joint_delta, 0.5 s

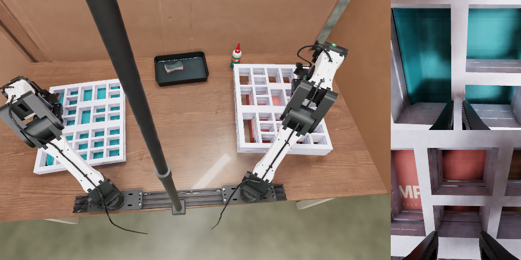R joints -36 125 117 -84 -4 -32, 347 -485 138, 3 3 -100, -7 -100 -3, 38. L joints 39 128 103 -63 1 33, 344 524 57, 6 0 -100, 10 -100 1, 8. Camera -162 -45 873, 47 -2 -88, -5 -100 -1

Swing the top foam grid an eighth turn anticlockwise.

R624383377532511616501 L502482515471496472492
